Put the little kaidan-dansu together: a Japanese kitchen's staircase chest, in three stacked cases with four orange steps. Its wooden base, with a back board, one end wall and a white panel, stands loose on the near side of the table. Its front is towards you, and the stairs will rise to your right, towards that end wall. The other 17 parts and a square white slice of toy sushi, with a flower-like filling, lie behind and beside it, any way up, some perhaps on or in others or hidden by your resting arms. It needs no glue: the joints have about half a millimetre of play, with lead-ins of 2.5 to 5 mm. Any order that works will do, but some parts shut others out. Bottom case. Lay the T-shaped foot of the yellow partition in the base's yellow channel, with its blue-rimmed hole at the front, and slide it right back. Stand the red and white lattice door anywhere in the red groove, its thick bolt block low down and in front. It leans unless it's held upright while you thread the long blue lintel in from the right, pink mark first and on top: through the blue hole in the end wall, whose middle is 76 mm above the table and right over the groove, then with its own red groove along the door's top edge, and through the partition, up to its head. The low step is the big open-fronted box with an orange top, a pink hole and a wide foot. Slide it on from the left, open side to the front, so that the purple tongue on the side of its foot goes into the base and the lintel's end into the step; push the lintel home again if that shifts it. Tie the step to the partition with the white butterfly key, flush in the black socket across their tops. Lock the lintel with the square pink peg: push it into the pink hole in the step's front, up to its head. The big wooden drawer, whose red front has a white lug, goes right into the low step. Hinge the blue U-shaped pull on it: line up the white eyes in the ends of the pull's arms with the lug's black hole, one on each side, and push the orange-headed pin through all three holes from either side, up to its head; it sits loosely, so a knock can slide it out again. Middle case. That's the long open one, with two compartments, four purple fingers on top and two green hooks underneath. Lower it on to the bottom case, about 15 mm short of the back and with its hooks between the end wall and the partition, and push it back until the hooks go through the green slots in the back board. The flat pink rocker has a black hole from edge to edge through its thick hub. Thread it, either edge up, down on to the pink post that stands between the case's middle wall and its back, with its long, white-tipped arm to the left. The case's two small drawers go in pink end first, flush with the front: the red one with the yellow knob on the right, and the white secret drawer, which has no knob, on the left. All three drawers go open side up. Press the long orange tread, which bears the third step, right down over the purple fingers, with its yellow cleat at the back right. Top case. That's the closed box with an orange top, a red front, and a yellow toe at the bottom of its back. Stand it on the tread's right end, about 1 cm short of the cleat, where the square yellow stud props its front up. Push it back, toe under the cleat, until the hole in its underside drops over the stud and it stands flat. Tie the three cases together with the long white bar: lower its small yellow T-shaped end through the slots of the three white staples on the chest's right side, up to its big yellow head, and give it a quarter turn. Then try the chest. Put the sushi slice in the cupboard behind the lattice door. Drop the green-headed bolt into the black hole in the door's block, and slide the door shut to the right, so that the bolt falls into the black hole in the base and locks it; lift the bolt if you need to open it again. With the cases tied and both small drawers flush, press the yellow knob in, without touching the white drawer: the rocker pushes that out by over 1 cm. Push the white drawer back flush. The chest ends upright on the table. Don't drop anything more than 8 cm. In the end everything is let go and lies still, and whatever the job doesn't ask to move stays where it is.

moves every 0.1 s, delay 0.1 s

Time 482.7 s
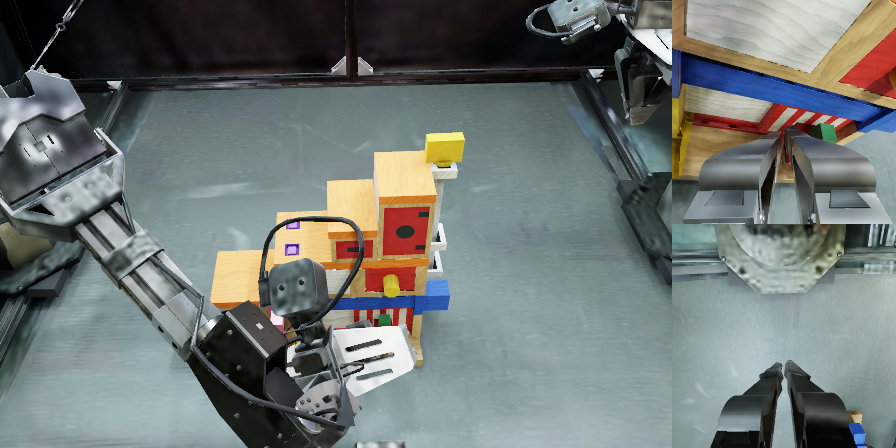C544 R583597389499600500497500400000 L506637348528549582410543505000

L484484484497502502500
L495465477490503503500
L509451471485505505500
L520446474483505505500
L525449478483504504500
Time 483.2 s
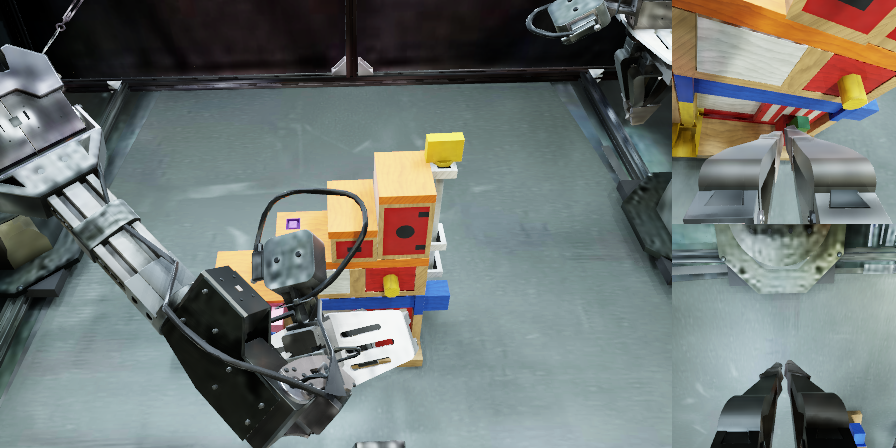C544 R583597389499600500497500400000 L506626341528560575408538504000

L518469492488502503500
L510488501494500501500
L504503505
L503502505
L503503506499501501500
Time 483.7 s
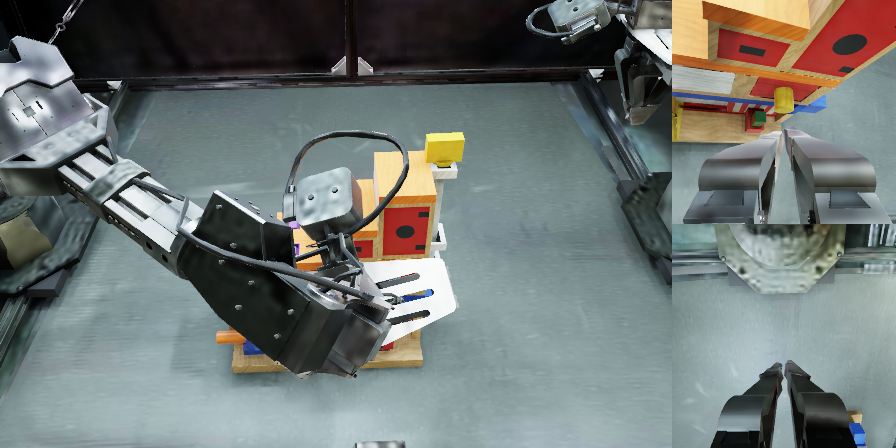C544 R583597389499600500497500400000 L512615339528569566407536502000

L502501505
L501500503
hold
hold
hold
